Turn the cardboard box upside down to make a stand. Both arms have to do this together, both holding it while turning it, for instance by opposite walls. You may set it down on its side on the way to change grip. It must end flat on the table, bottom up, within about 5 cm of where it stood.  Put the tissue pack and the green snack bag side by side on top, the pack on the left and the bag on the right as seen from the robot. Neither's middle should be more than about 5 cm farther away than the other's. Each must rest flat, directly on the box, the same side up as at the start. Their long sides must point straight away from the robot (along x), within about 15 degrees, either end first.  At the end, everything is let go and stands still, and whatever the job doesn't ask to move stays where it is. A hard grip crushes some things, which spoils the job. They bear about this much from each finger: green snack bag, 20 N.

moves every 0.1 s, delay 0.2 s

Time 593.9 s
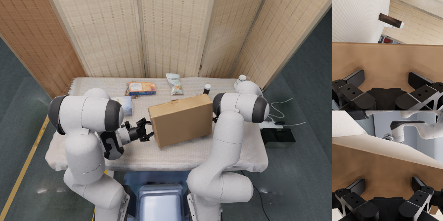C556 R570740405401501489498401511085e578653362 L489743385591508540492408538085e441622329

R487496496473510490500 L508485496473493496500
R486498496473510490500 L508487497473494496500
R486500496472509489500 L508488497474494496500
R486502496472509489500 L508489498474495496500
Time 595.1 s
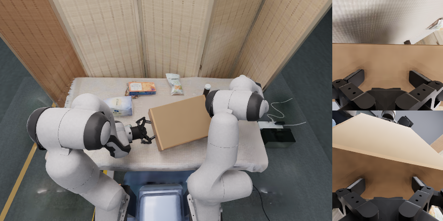C556 R571746409405531498479440578085e568643357 L488747384584536540472467590085e436615314

R488521490469499492500 L508519506473504495500
R488531490477498494500 L508530507480505496500
R489542491484497496500 L508537507488505497500
R489547491490497497500 L509540506494505497500
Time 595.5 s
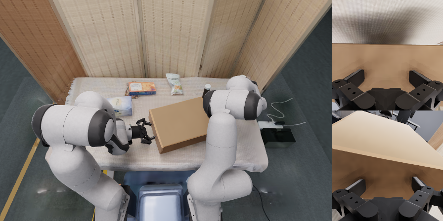C556 R571750409407537493479463590085e565644358 L488751384586541531470492595085e439617318

R489547491492497499500 L509539505496505498500
R489538493495498500500 L510530508499504498500
R490528496497498501500 L511521510501503498500
R496517500 L508510509502502497500
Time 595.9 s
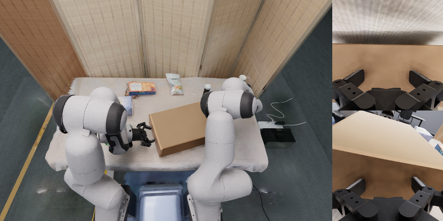C556 R570762407409540488476472593085e565651363 L488764383587543526471501596085e445623331

R501510502 L503502508502502497500
R509505505 L494497505502502497500
R517503505 L484496503
R523499505 L477492500
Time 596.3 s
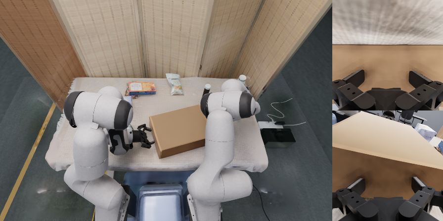C556 R571767407409539487475473593085e566655365 L488769383587542525472501596085e448627337

R527496504 L471489496
R526477503 L472470494
R523460501497499499500 L474451494
R515464499496499498500 L483451495
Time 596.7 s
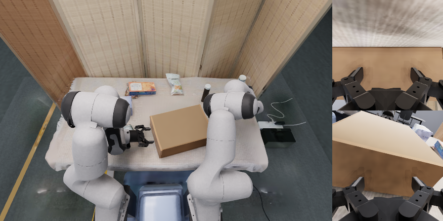C556 R576766410408538489476471593085e570657365 L482768383587542525472500596085e445627337

R508472498496499498500 L490457497
R502483496496499498500 L494470496
R500491494496499498500 L496481495
R500495493496499498500 L495489495
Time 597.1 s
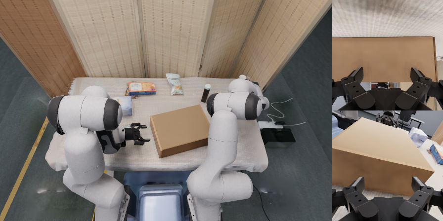C556 R581758412408538488476471593085e572655364 L478760383588540525473499596085e440622331

R500496493496499498500 L494491496
R499495495497500499500 L495491498
R499495497 L496491499
R498496498 L498493499
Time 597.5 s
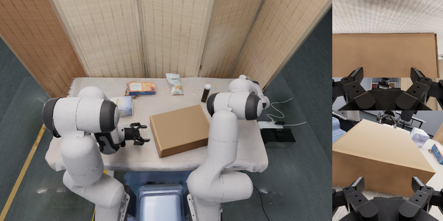C556 R582758410409539487475473593085e572654364 L478758382588541524473500596085e438620328

R498497499 L500496499
R498499498
R498501498 L501502499
R498502498 L501503500
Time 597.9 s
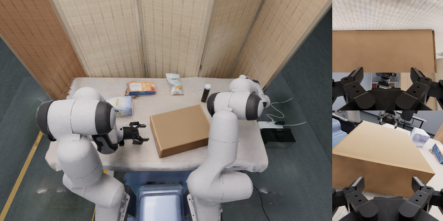C556 R582756410409539486475474593085e572653363 L477756382588541524473500596085e437619325

R499502499 L501503500
R500502501 L501503500
R501502502 L501503500
R502501502 L501503500
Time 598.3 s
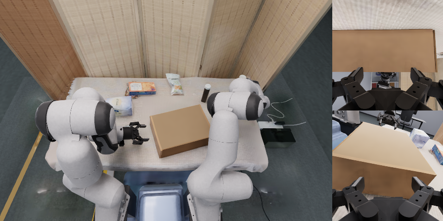C556 R581756409409538486475475594085e572653363 L477755382588540524473500596085e436619325

R501501502 L501503500
L501503500
L501503500
L501503501
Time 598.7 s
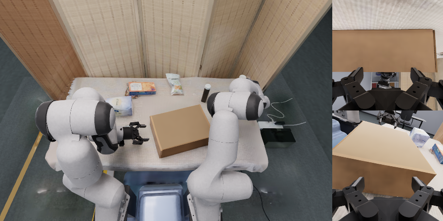C556 R581756410409539486475475594085e572652363 L477756381588540524474500596085e436619325

L500503501
L500503501
L500503501
R497480500506497498460 L497483501499500502460
R493459500511495497460 L494461501498500504460
R480454498523488493460 L488453502498500508460
R469455496532484490460 L483446504499498511460
R453465492538479488472 L477449501500497512470
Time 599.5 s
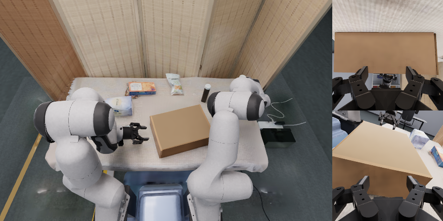C556 R581752411410540487473469591060e571649360 L476755381587545521475502597061e435618321

R442473488540476488482 L473457495499497513482
R433482485539474488500 L467467492498497513500
R429488483539472488500 L462475492498497513500
R425492482538470489500 L456482493498497514500
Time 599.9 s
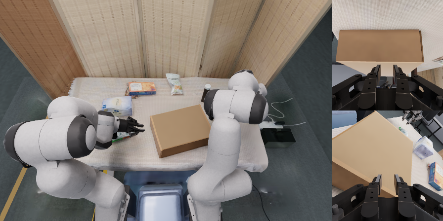C556 R569742412418555487451443566024e563633347 L468744384579559519475502597024e428613303

R422494482537469489500 L453487493498498514500
R419496483535467489500 L451490494498498514500
R418497483533466488500 L450492494498497514500
R417498484532464488500 L449492495498497515500
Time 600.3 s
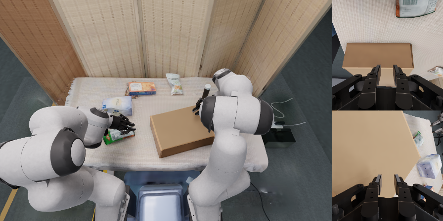C556 R546740410429570489430432521024e557621330 L454741383568572516474503597024e424612291

R416499485530462487500 L448492497498497515500
R417501486528461487500 L448491498498498515500
R418502488526460487500 L447491500498498515500
R421505490524459486500 L447492500498498515500
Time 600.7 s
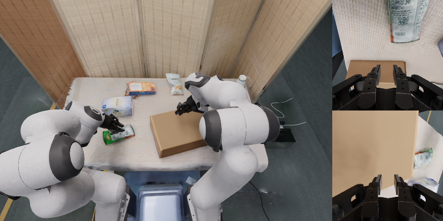C556 R519739407443581491423443472024e554616317 L438742381555583513473503596024e424613287

R423508492523458486500 L448494500498497515500
R426514494521457486500 L450501499497497515500
R428519497519457485500 L451508500497498516500
R433532502516456484500 L454520500496498516500
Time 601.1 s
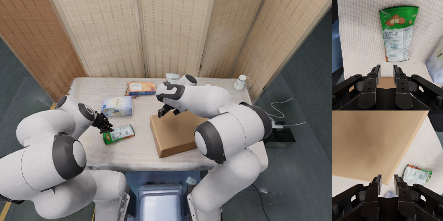C556 R493738402458591494438466429024e549615314 L421741381540591510472502596024e426612286

R435544507514455483500 L456531501496498517500
R441558510511455483500 L459543501495498517500
R445568512510455482500 L462552501494498517500
R453575513508454482500 L466560500494498517500
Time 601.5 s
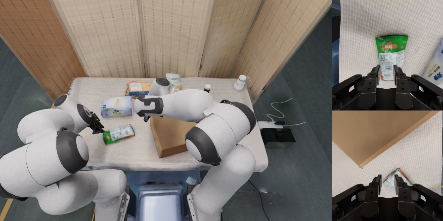C556 R472741397473596497475490404024e540617316 L408745380524597508470499596024e427612290

R458579513507454481500 L470565500494498517500
R472561514504467486500 L479548500495499512500
R484542514501482491500 L488530500497499507500
R494523514500492495500 L492512502499499503500
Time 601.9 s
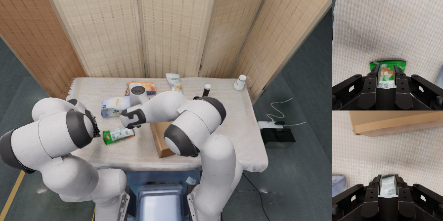C556 R458758396491600499520501402024e525625324 L399761380507600503470499595024e425614306

R501511514500496497500 L494499505
R504506511500498497500 L495494504
R505507509499499497500 L496494503
R505508506499499497500 L497495501
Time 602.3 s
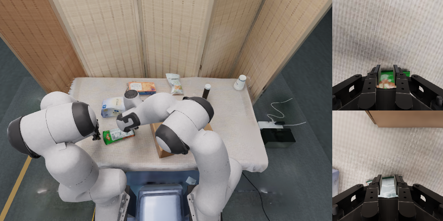C556 R454765398494600499530501405024e518631328 L397768380504600500470501595024e424616316

R504508504499500497500 L499496499
R501508502 L500497499
R499505500 L502497499
R498502499 L502497499
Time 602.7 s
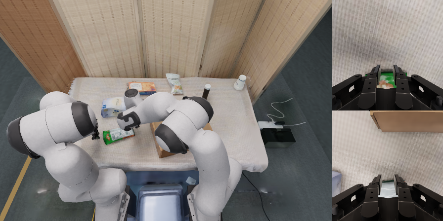C556 R456766400496600499531500405024e518632329 L396767381503600501469500595024e424616315

R498499499 L502498498
R499497499 L502499497
R500497499 L501500497
R501498498 L501500497
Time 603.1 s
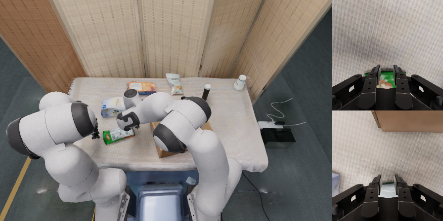C556 R455767400497600499532500405024e517633330 L396766381503600501469500595024e424616315

R501498498 L501500498
R501498498
R501498498
R501498498
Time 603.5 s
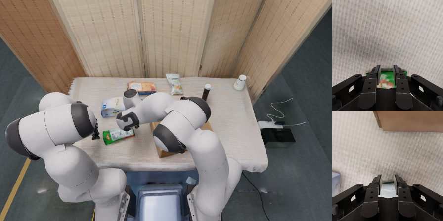C556 R455767400497600499532500405024e517633330 L396766380503600501469500595024e424615314

R501498498
R500508498 L500510500
R500516498500499500500 L500517500
R499522498 L500523500
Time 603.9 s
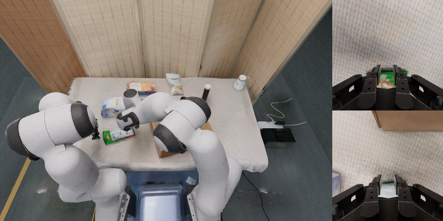C556 R455767400497600499531500405024e516633330 L396766380503600501469500595024e424615314

R498526498 L500528500499499499500
R497526500 L499529501
R495521501 L497526502
R493518502 L497524503
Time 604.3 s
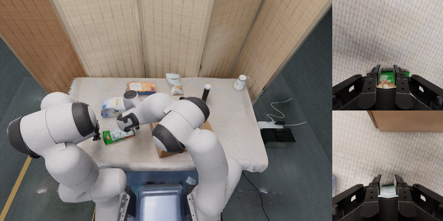C556 R456770399499600498531498405024e515634330 L397769379503600502468499595024e424616316

R491515503501499503500 L498521505
R490515503501499503500 L499521507
R489516503501499503500 L499521508
R489517503501499503500 L499521508
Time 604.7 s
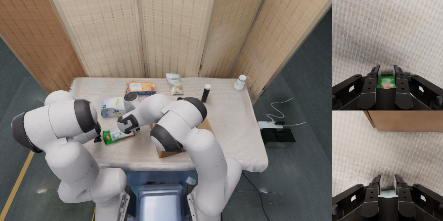C556 R456774398499600498531498405024e514636331 L398772378503600501468500595024e424617320

R490515504 L498519507
R490512505 L497517507
R491510506 L496515506
R491508506501500503500 L495513506
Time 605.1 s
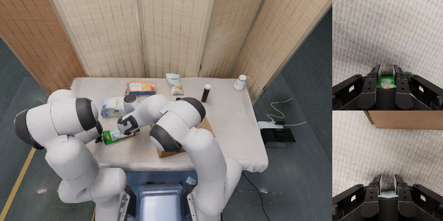C556 R456776398499600498532498405024e513637332 L399775379503600501468500595024e424618322

R491507506501500503500 L496512506
R492508505 L496512506
R493508504 L497512505
R495507503 L498511503
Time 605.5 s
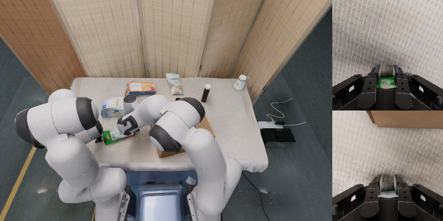C556 R455776398499600499532499405024e513637332 L398775379503600502468499595024e424619324

R497504502 L499508501
L499504500
R500498500
R500498499
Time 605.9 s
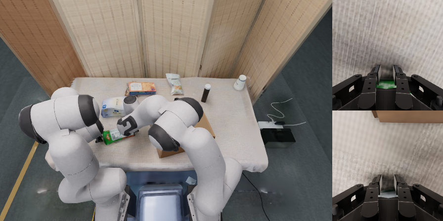C556 R453779399497600499531500405024e512639334 L398778381503600501468500595024e423621328

R501498499
R501498499
R501498499
R501498499
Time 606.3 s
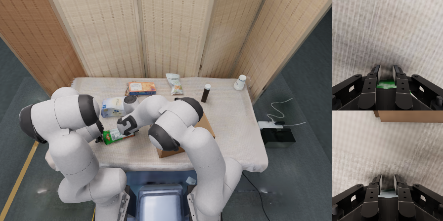C556 R453779399497600499531500405024e512639334 L398778381504600501468500595024e423621328

R501498499
R501498499
R501498499
R501498499
R498498498 L503499500
R495498497 L506499501
R492498496 L509499502
R493499496 L509499502
R492499496 L512499503
R492500496 L515499503
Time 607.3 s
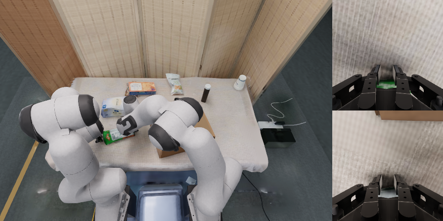C556 R452778399496600499532500405024e512639334 L398778381504600501468500595024e423621328

R493500497 L515499503
R494500497 L515499503
R496501498 L515499503
R497501498 L515499503
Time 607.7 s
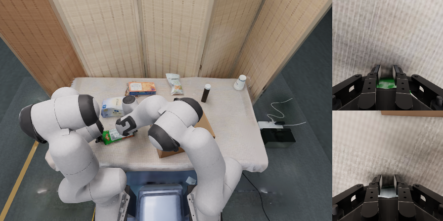C556 R451778398496600499533500406024e511639333 L398778381504600501468500595024e423621328

R497501499 L515499503
R497501499 L515499503
R497501499 L515499503
R498501499 L515499503
L515499503
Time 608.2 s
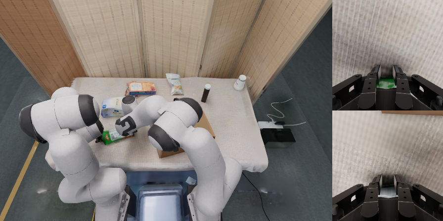C556 R450778398496600499533500406024e511639333 L398778381504600501468500595024e423621328

L515499503
R500502502 L515499503
R501502502 L515499503
R501501502 L515499503
